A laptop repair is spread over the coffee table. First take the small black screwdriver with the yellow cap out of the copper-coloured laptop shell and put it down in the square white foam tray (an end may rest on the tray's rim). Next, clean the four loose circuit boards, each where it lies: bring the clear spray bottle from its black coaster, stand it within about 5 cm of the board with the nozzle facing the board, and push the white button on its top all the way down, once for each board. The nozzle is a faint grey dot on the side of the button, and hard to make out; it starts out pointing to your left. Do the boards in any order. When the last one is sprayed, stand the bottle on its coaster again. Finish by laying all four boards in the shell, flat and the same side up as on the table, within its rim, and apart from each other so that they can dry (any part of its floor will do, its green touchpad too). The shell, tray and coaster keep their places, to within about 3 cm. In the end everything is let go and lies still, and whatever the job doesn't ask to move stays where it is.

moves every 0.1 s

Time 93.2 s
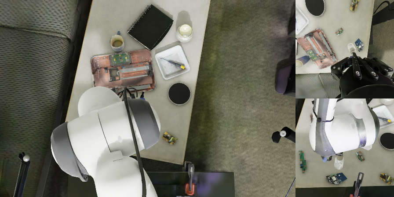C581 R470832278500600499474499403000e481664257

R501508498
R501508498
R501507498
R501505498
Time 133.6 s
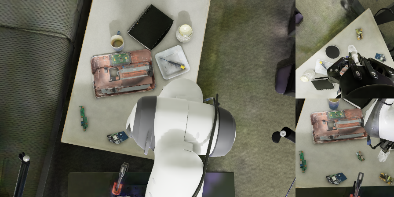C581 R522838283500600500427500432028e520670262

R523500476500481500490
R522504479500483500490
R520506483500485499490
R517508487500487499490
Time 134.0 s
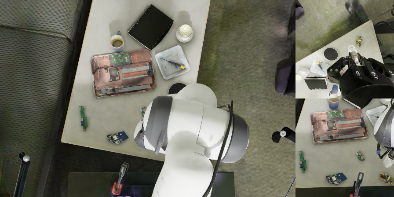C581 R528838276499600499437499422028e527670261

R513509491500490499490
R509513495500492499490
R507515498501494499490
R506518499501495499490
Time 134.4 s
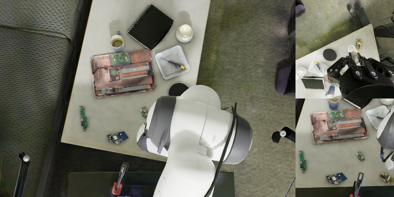C581 R529838274499600499441499419028e528670260

R506518500501496499490
R507519502500497499490
R508519504500497499490
R508519505501497499490
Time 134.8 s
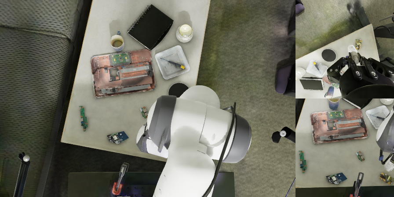C581 R529840274499600499441499419028e528672261

R508518504501497499490
R507516504501497499490
R507515504500497499490
R507513504500497499490
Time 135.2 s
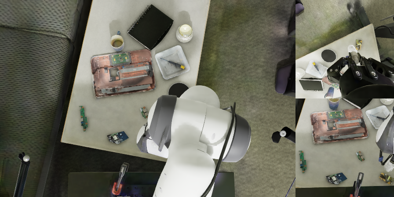C581 R529842274499600499441499419028e529674261

R507512504500497499490
R507512504500497499490
R506511503
R504509502
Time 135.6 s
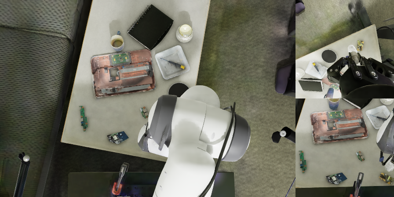C581 R531844274500600500443500418028e529676262

R502505501
hold
hold
hold
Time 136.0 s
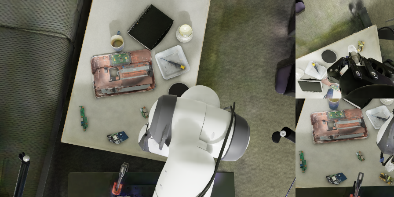C581 R531845275500600500443500418028e529677262

R500501500500500500522
R500501500500500500522
R500501500500500500522
R500500499500500500514
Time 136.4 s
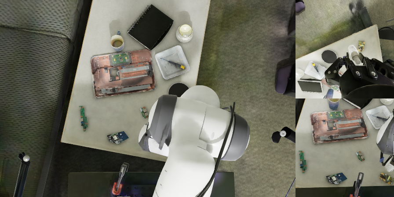C581 R531845275500600500443500418048e529677262

R499498499500500500505
R499497499
R499497499
R499497499
R499497499
R499497499
R499497499
R499497499
R500486499
R500474499
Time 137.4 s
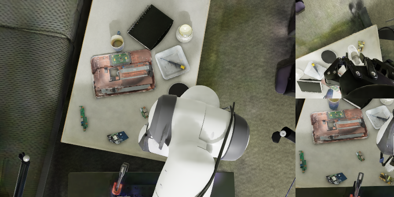C581 R531845275500600500444500417050e529676262

R501460500
R501450500
R500451499
R499457496
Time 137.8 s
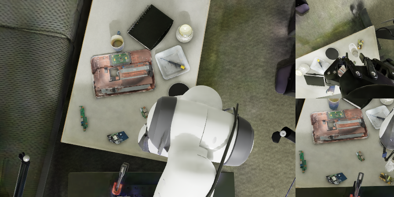C581 R531834276501600502444502417050e528667259

R499475495498500501460
R499490495497500501460
R499500496497501501460
R500504497498501501463
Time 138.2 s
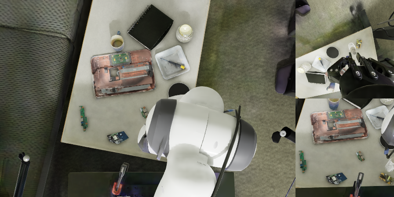C581 R531830275501600502444502417021e528662258

R500504498498501501474
R500504498498501501484
R500504498498501501494
R500504498
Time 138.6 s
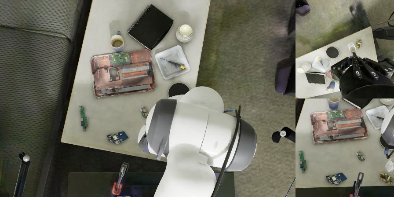C581 R531830275501600501444501417000e528662258

R500504499
R501504500
R501503501
R501503502
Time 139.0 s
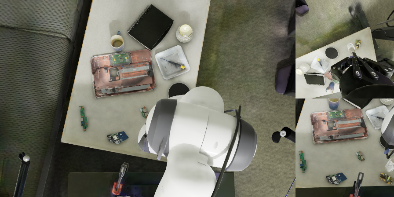C581 R531830274500600500444500417000e528662258

R501505502
R500507502
R499508501
R498509500
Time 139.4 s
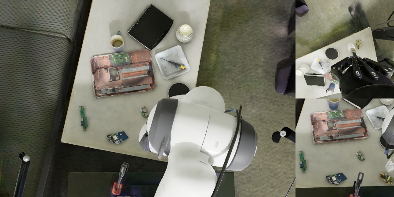C581 R532832275500600499443499418000e528664258

R498509500
R498509499
R497509499
R497508499
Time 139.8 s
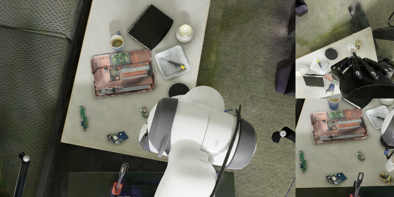C581 R532833275500600499443499418000e528665258

R497507499
R498506499
R497506499
R497506499
R497506499
R497506499
R498506499
R498506499
R498506498
R498506498
R498506498
R498506498
R498506498
R498498498
R498490498
R498486499
R498483500
R498483499
R498483499
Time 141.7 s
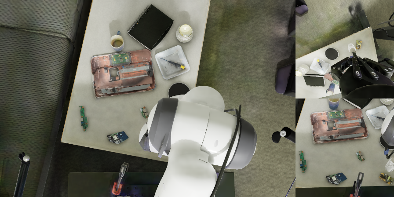C581 R532833275500600499443500418000e528665258

R498485499500500500540
R498486499500500500540
R498487498500500500540
R497487498500500500537
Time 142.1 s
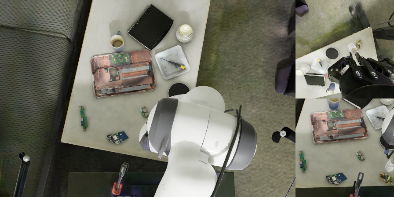C581 R532832275500600500443500418027e528663258

R497488497500500500527
R498491498500500500517
R499493499500500500507
R500496500
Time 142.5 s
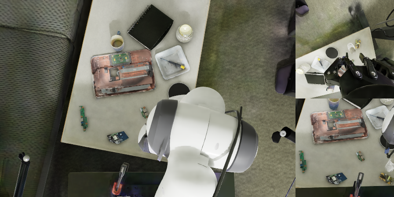C581 R531829274500600500443500418050e528661257

hold
hold
R500502501
R500502501
